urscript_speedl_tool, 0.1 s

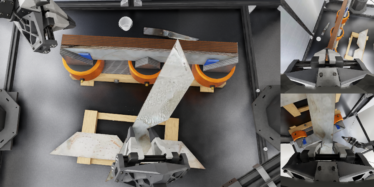R -5 561 60, -24 47 85, -91 -42 -2, 43. L -176 541 323, 61 75 24, 28 8 -96, 0. Camera 805, -1 97 26, 100 1 0

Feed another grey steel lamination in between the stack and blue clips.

speedl(in_tool([-0.030, -0.015, 0.055, -0.03, -0.36, 0.61]), a=5) # right
rq_move(137) # right
speedl(in_tool([0.000, 0.000, 0.000, 0.00, 0.00, 0.00]), a=5) # left
rq_move(255) # left
